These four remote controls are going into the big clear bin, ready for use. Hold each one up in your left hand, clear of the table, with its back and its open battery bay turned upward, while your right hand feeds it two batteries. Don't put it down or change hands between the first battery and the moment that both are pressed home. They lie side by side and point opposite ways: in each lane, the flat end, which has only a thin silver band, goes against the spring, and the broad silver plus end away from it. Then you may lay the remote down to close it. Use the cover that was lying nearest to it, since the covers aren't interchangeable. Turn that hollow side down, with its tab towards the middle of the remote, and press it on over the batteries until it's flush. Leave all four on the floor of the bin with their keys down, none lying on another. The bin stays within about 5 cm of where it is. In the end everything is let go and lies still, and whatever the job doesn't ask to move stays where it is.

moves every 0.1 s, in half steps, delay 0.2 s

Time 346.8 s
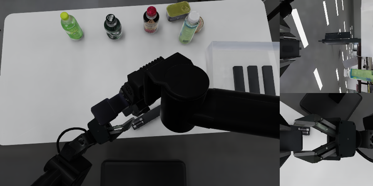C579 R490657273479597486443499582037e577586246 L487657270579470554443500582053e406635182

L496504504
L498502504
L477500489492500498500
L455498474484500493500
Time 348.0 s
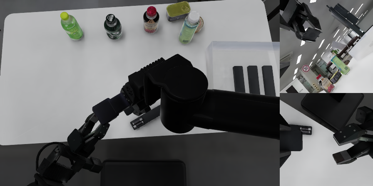C579 R491661274481597489444499583037e576588246 L467661265564491576452573549055e385619171

R518634459511506477490 L454518494443478449500
R520634461509506478490 L454516496449476449500
R514618469505504486490 L454516498458478456500e489478479
R507602476500500492490 L458516496468482462500e491482482
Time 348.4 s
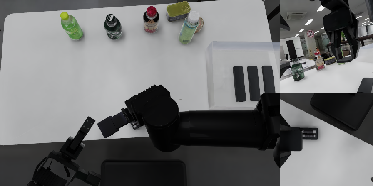C579 R496685269495600499449498586037e570597245 L457665265550507587482598503055e380611168

R503574486 L474510497483490481500
R499556488e489540479 L494502496
R496528494e495528484
R495512488
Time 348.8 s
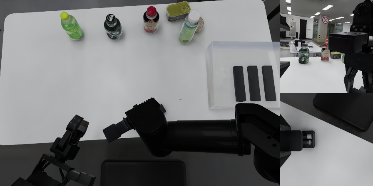C579 R498703267501600501450500587037e565606241 L450668265542514590503599483055e378608165

R492502494
R494502496
R494502496
R496500498
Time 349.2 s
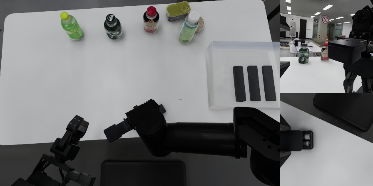C579 R498705266501600500451500587037e565609240 L450668264542514589503599483055e378608165

hold
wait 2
R490504493
R485506489
R485508489
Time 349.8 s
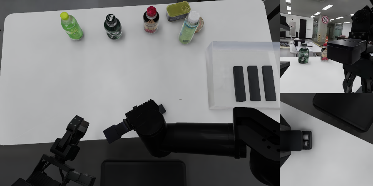C579 R497706266501600500450500587037e564609240 L450668264543514589503598483055e378608165

R492506496
R498506500
R502508502
R502508500
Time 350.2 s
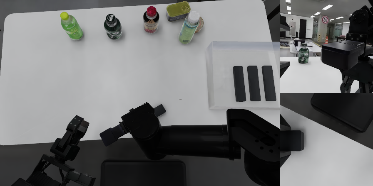C579 R494707264501600500450500586037e562611239 L450668264543514589503598483055e378608165

R502506500
R504508496
R506508492e509514488
R506510492e509516488
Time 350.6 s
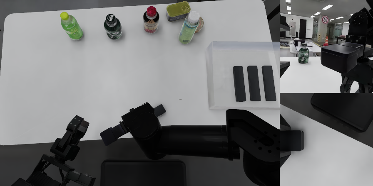C579 R494708264501600500450500587037e562611239 L450668264543514589503598483055e378608165

R509514490
R508512492
R508512492
R510512493
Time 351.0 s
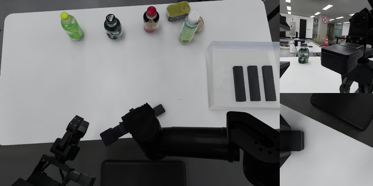C579 R494708264500600501450499586037e562613238 L450668264543514589503598483055e378608165

R510512493
R508512492
R508512492
R510512493
R510510493
R508510492
R508512492
R510512493
R510510493
R508510492
R510508493
R511506491
R511506491
R508506494
R506504502
R504504506
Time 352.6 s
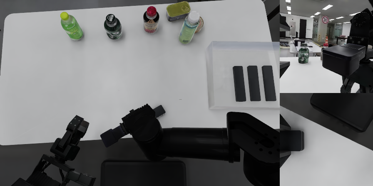C579 R494708263500600501450500586037e562613237 L450668264543514589503598483055e378608165

hold
hold
R500502496
R502504494
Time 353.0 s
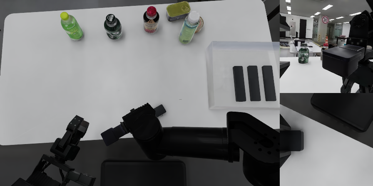C579 R495709264501600500450500587037e562613237 L450668264543514589503598483055e378608165

R502504494
R504504494
R504504496
R504504498
R506504498
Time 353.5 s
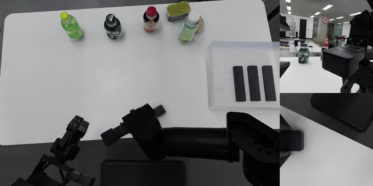C579 R494709263500600500450500587037e562613237 L450668264543514589503598483055e378608165

R506504498
R504504498
R504504498
R504504498
R504504498
R504504498
R504504498
R504504498
R502502500500500500514
R500500502500500500508
R498496500500500500513
R494490502500500500507
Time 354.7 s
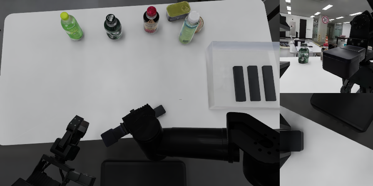C579 R495709263500600500450500587042e562613237 L450668264543514589503598483055e378608165

R492486500500500500507
R490484501
R490488501
R494492504
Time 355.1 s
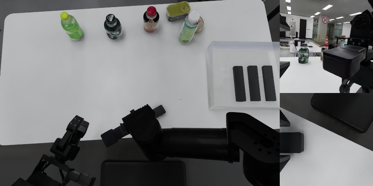C579 R495709262501600500450501587053e562613237 L450668264543514589503598483055e378608165

R494494506
R494494506
R496494504
R498496502
hold
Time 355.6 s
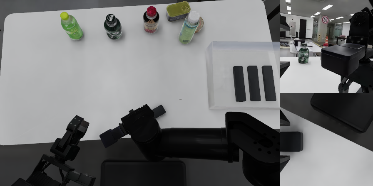C579 R494708263501600500450500587054e562613238 L450668264543514589503598483055e378608165

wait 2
R512500507487500523500
R521502513476500545500
R543506526471506549500
R537508520469504552500
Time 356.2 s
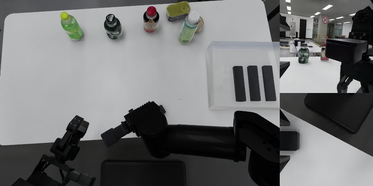C579 R494707264484598491448500586054e569613236 L450668264543514589503598483055e378608165

R533514520478504537500
R537522520487504517500
R514512505494500508466
R504508500498502502466
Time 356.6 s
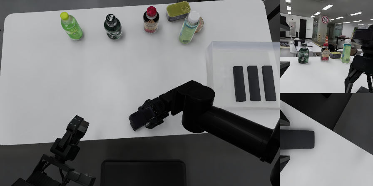C579 R500708267459588476449500586054e579615232 L450668264543514589503598483055e378608165

R496502494500500502478
R498502496500500500484
R498502496500500500483
R500504498500500500483
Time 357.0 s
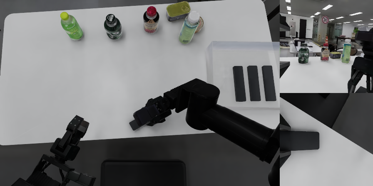C579 R501709268457587475450500586038e579615231 L450668264543514589503598483055e378608165

hold
hold
hold
hold
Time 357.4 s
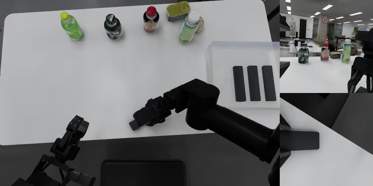C579 R501709268457587475450500586038e580615231 L450668264543514589503598483055e378608165

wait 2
R520466507
R537432516
R552402535502526500490
R556388541502552500490
R574392542502570502490
R588400549504584502490
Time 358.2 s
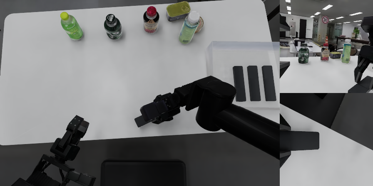C579 R509696270455587480462502593038e591609229 L450668264543514589503598483055e378608165

R604434549502588500490
R605458552502588500490e550510432
R611480552500590500490e529528435
R608492548500592502490
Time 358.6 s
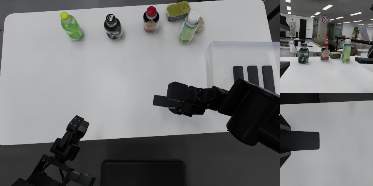C579 R531679283454587516532499595038e609605216 L450668264543514589503598483055e378608165

R614498550500594502490
R615498552500592502490
R619500554500590502490
R623500556500588504490
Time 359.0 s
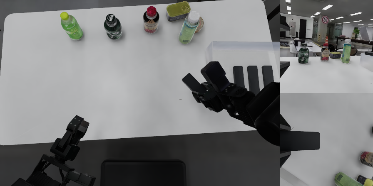C579 R552678292471587540580499559038e611611207 L450668264543514589503598483055e378608165

R615522552500570504490
R604542549500552504490
R570582534500526502490
R539610522502506500490e468526508
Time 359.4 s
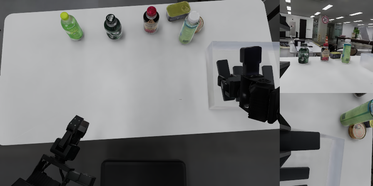C579 R576682303497587549600500507038e606619203 L450668264543514589503598483055e378608165

R510602505e466526508
R494584498
R496556502
R496536502
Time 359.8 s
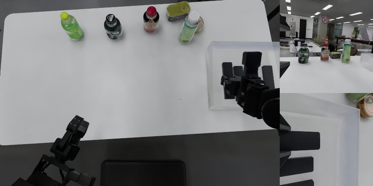C579 R585702307501587550600499500038e601623204 L450668264543514589503598483055e378608165

R496512508
R496500508
R496498506
R496498504
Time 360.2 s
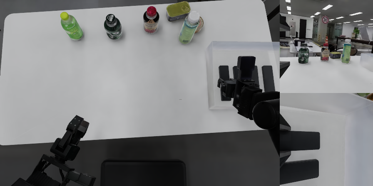C579 R584708306501587550600499500038e598625205 L450668264543514589503598483055e378608165

R496498504
R496498504
R496498504
R498498502
hold
R500498502500500500514
